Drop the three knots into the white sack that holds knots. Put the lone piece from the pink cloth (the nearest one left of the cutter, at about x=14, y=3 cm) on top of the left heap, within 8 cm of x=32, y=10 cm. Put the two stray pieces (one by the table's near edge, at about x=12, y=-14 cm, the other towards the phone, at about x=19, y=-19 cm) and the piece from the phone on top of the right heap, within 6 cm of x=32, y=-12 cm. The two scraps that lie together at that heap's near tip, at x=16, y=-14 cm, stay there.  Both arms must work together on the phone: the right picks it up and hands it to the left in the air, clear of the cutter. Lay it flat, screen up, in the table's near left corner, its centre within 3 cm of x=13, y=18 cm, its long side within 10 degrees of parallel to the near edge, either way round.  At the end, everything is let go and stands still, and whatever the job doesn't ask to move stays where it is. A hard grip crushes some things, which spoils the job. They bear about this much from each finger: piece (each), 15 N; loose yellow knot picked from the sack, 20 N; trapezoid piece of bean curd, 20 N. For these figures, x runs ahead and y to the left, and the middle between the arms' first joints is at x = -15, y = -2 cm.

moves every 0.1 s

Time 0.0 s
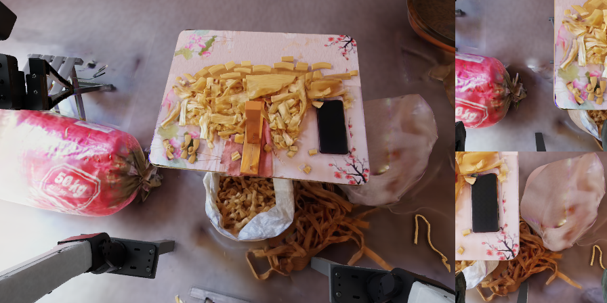C571 R591581285504589546600501491098 L416579303505587549600500490098

R494507500499497500460 L506507501498500500460
R488515500499495500460 L511515502497500500460
R478526500498491499460 L518526504494500500460
R473529499499488499475 L522531506493499500467
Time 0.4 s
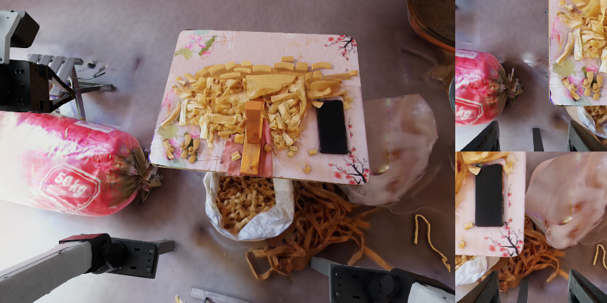C571 R587588284500590543600501497044 L420585302506590544599499488042

R473527501500488498484 L522530508494498500477
R474527502501488498500 L522531510494497500493
R474528504501488498500 L522534510494497501500
R473530503501488498500 L522534510493497501500
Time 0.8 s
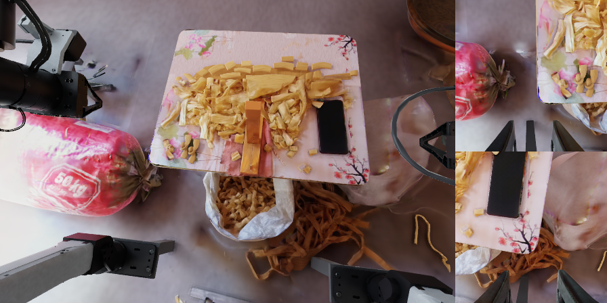C571 R577599284495592540599501511035 L429595304507593536599498486027

R473529504502487498500 L523535510493497501500
R473529504502487498500 L523534511494496500500
R473528504502487498500 L523535510494496500500
R473529505502487497500 L523535509493496500500
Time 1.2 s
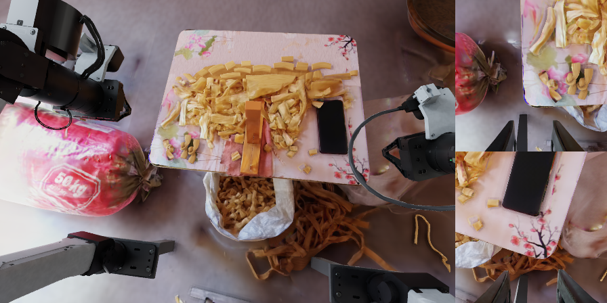C571 R568610284491592537597500525035 L437607306507596528599497487027

R473529505502487497500 L524535510493497500500
R473529505502487497500 L524535509493497501500
R473531505501487498500 L525536508493497501500
R472533505501487498500 L524536507492497501500
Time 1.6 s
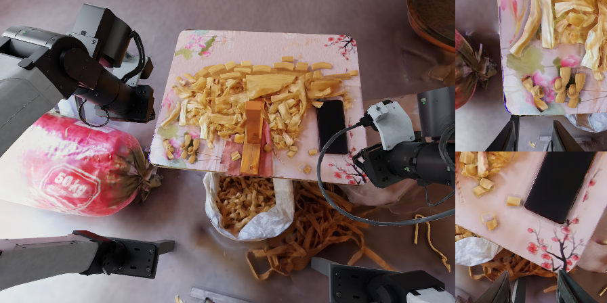C571 R558620284487593535592499539035 L446618309506598520599496487027

R473535505500487498500 L524536507492497501500
R474532505501488498500 L522535506492498500500
R477527505501489498500 L520531504493498500500
R480523505501490498500 L518525503494498500500
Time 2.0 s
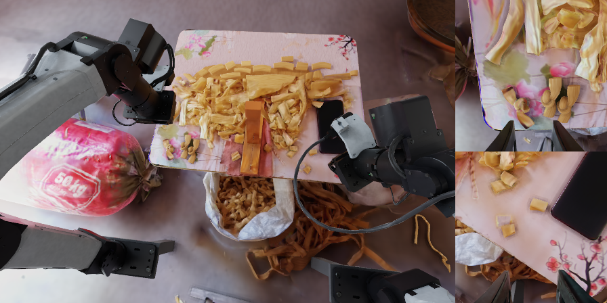C571 R550630284484594531587498550035 L453628311505599512599497488027

R483519504501492498500 L515520502495498500500
R487516503501493498500 L513516501495498499500
R492512501501495498500 L509510501497499499500
R494510501500496499500 L509507501497499499500
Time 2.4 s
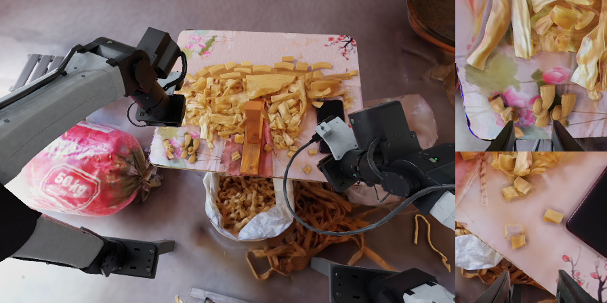C571 R546634285483593531584497555035 L456634311504600508599497489027

R494510500500496499500 L509506501
R494511499499496498500 L509507501497499499500
R494512497499496498500 L508507501497499499500
R494512497499496498500 L508506502
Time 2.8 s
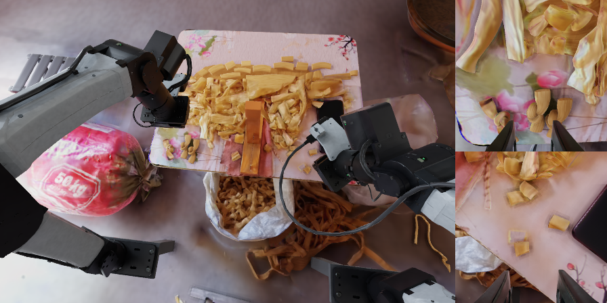C571 R544636286483593532582496557035 L458636311504600507599496490027

R495512497499496498500 L508505502497500500500
R496509497498496498500 L507503501
R498507497498497499500 L505501501
R500505497 L503500499
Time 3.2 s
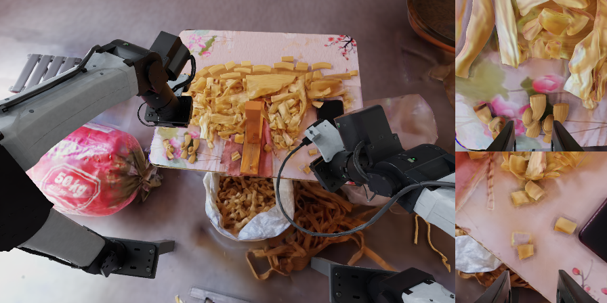C571 R543638286483593531581496559035 L459638312504600506599496489027

R500503497 L503499499
R500504497 L502499498
R501504497 L502499498
R501504497 L502500498
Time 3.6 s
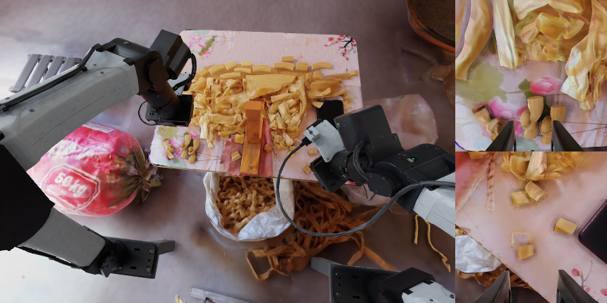C571 R543638286483594531580495559035 L460637313505600506599496490027

R501503497 L501501498
R501502498 L500501497
R500502498 L499500497
R500501498
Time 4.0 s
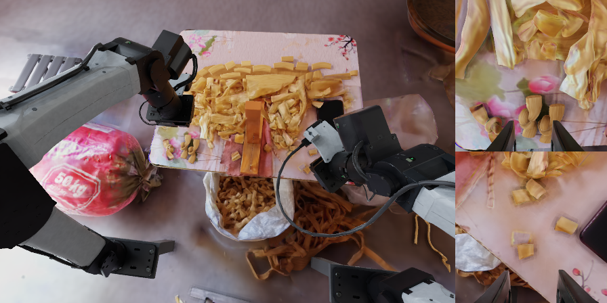C571 R543639285483594530580495560034 L460637312505600505599496490027

hold
hold
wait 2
R499512500496499498500 L501511498497500501500
R497521500493498496500 L502521496494500503500
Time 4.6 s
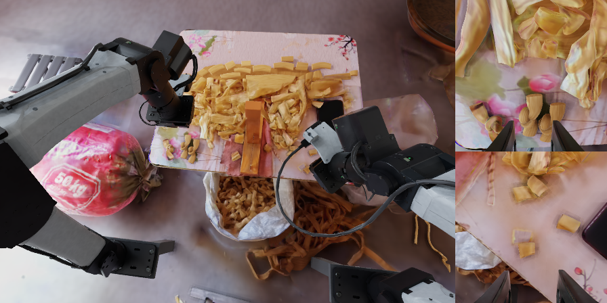C571 R543641284484595527580496560034 L460639312504600503599496490027

R497525501491498495500 L502526494493500503500
R496519504493498496500 L501526495493500503500
R496510509497498498500 L501520496495499503500
R494505511499498499500 L500517497496499502500
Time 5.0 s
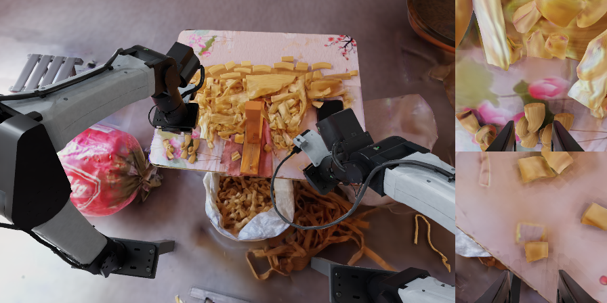C571 R543650282489598515578499562034 L460646310501600495599499490027

R495503511499498499500 L500515498496499502500
R495502511 L500513499497500502500
R495500510501499500500 L500510500
R496500510501499500500 L500509500498500501500
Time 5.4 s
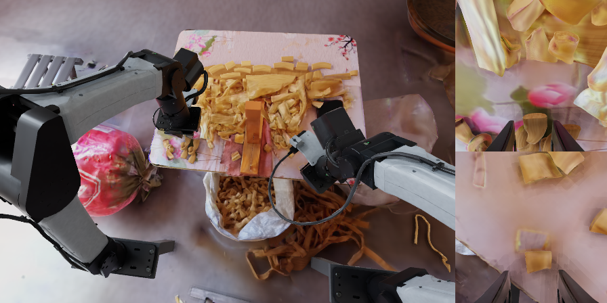C571 R542653283490599512578500563034 L460649309499600492600501490027

R495501510500500500500 L500509500
R495502511500500500500 L500511500498500501500
R496500510 L500509500
R497500508 L500507500
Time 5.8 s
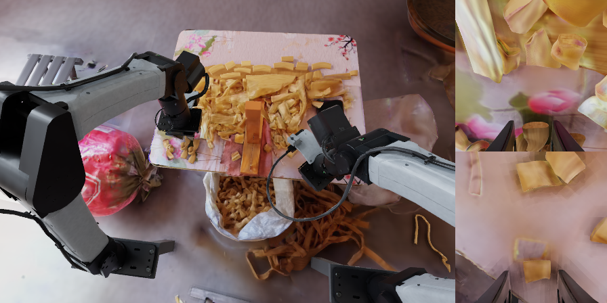C571 R542654284491599511578500563034 L460652309498599490599501490027

R497500506 L500503501
R498500506 L501502501
R498500506 L500502501
R497500506
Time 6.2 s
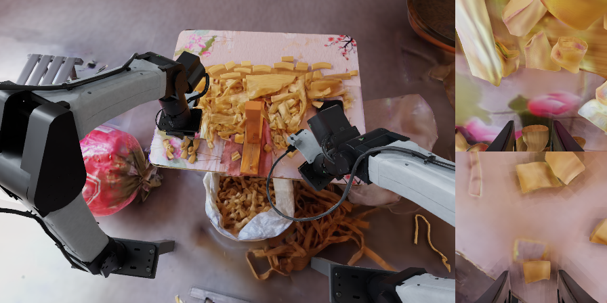C571 R542654284491599511578500563034 L460652309498599490599501490027

R498500506
R498500504
R499500503
hold
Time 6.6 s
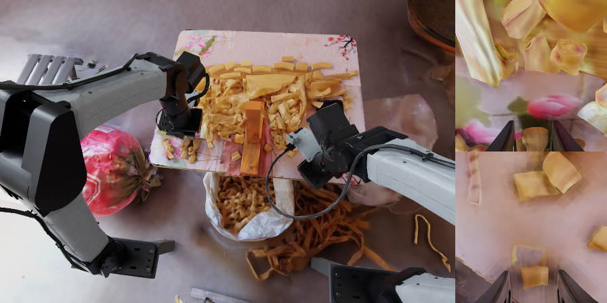C571 R541654285491599511577500563034 L461652309498599490599501490027

hold
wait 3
R500500500500500500479 L500500499499500500486
R500500500500500500479 L500500499499500500486
R501500499499500499488 L500500499500500500492
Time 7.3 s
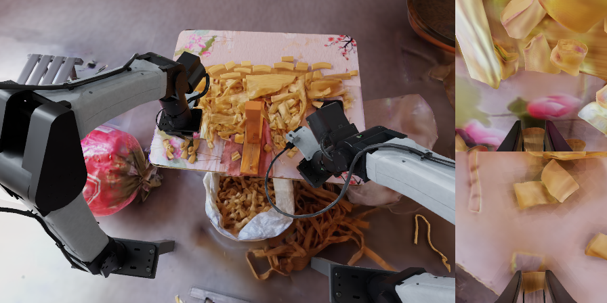C571 R541654286490599512577500563017 L461652309498599490599501490017

R502500497
R502500497
R501500497
R500490499502500501507 L500490500501500500506
R500480500505500502500 L500481500503500499500
R499462510511498505500 L500460499506500497500
R497446521516497507500 L501439499510499495500
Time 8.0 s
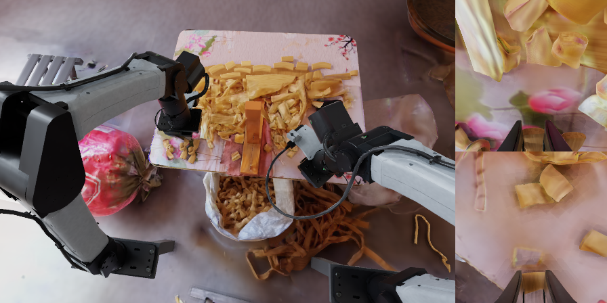C571 R541652286489598514577500563017 L460651309498599490599501490017

R495450534515495507500 L505435491512497495500
R495462544511495506500 L509443481512495496500
R495476545507494505500 L510459472509493498500
R495488542503493503500 L509478462505491500500
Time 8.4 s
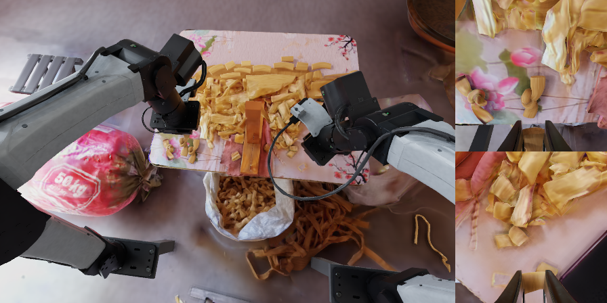C571 R539639300483595527575495566017 L465633304505600503600496492017

R494492540501492503500 L507490458504488502500
R494491542501491503500 L507494457505486502500
R494489544502492504500 L513494462506485502500
R494489542502492503500 L519492469508483501500
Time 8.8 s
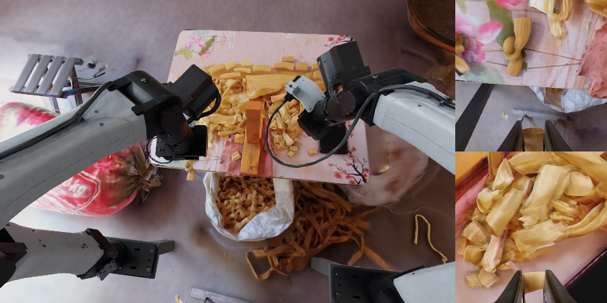C571 R537639315480595526570495571017 L470632288502600504600498501017

R494490541501492503500 L523493473508482501500
R494491540501491503500 L526495477508482502500
R495492540500491503500 L529495482508481502500
R495492539500492503500 L532494486508481502500
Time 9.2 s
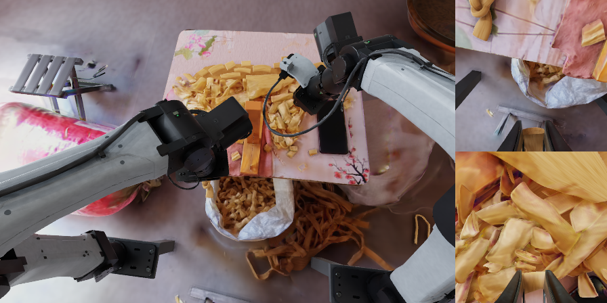C571 R535637330477594526565494576017 L481632278499600508599500512017

R496497532498493503500 L533497492508482502500
R497501522497494503500 L528499495507484502500
R499504513496495503500 L521501497506486502500
R500504509496496502500 L516500499505488502500
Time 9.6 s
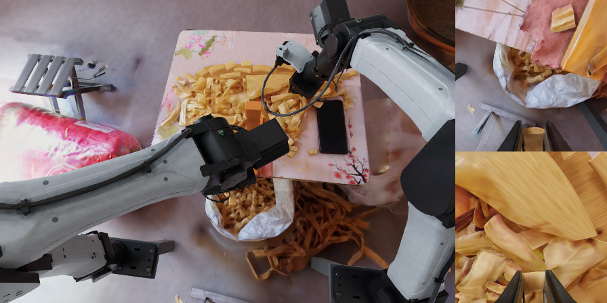C571 R533639339475594524561496579017 L491633275497599512597500524017

R500501508497497502500 L513499500505490502500
R500498506498497502500 L508497501504493502500
R500500503498498502500 L504499502504495502500
R501502501498499502500 L501501503504496502500
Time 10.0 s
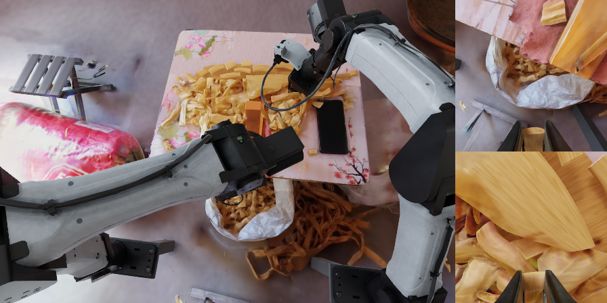C571 R533641341475594522559497580017 L495634274496599513595500530017

R501504501498499502500 L501503503504497502500
R501505502498499503500 L502505503504498502500
R501504504498499503500 L503505503504498501500
R501503504498499503500 L503506504504498501500
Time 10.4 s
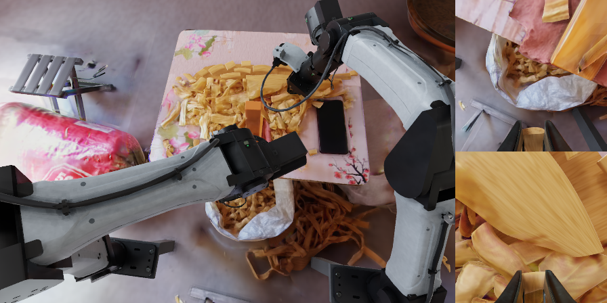C571 R533644342475595519559499581017 L496636273494599513595501532017

R501500503 L502504504503499501500
R501497501 L500502505503499501500
R500495501 L499500505503499501500
R500494501 L499499504503499500500
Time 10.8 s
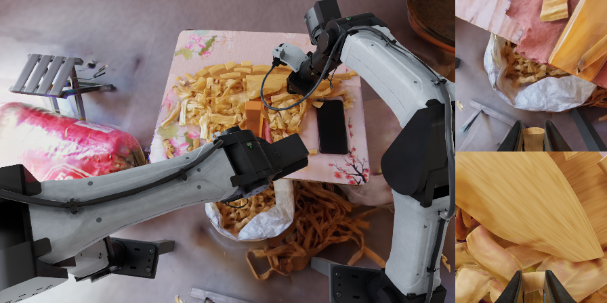C571 R533644342475595519559499581017 L496637273494599513595501532017

R500495501 L499499504503499500500
R501496501 L498499504503500501500
R501496501 L498499504
R501496501 L498499503
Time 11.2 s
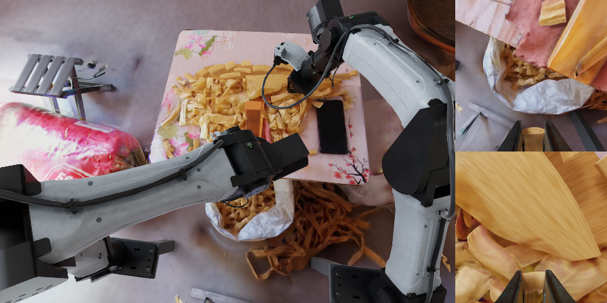C571 R533644343473595519559501581017 L496637274494599515594501533017

R500498501 L498499501
R499499500
hold
hold
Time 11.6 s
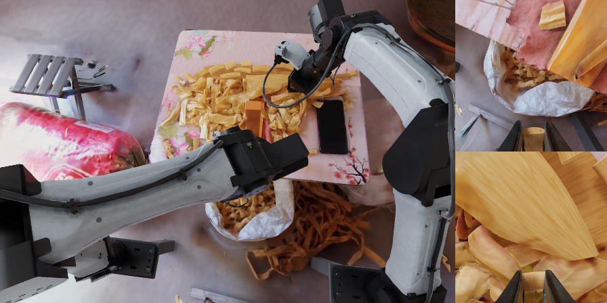C571 R533643343473594519558501581017 L496637274494599516594501533017

hold
R500500500500501499514 L499500499500500500514
R500500500500500499514 L499500499500500500511
R500500500500500499509 L499500499500500500507
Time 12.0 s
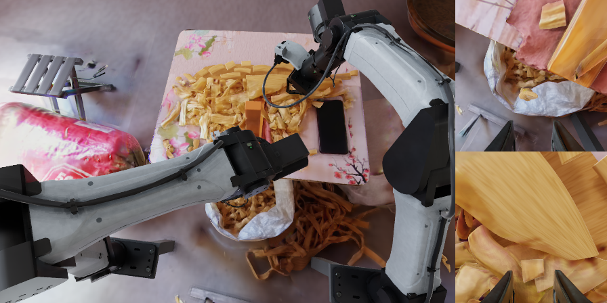C571 R533643343473594518558501581029 L496637274494599516594501533028

hold
hold
hold
R501492499503500500500 L492499505502499499511
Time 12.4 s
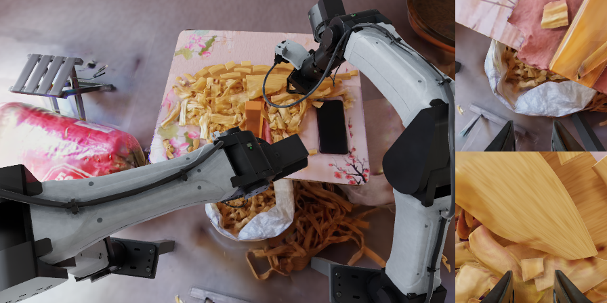C571 R533643343473594519558501581030 L496637274493599516594501533028

R503482499505499501500 L485500509503499498511
R512478495507495502500 L473499516506499497506
R520470492509491504500 L468496523509498496500
R524464493512490505500 L469495527510499495500
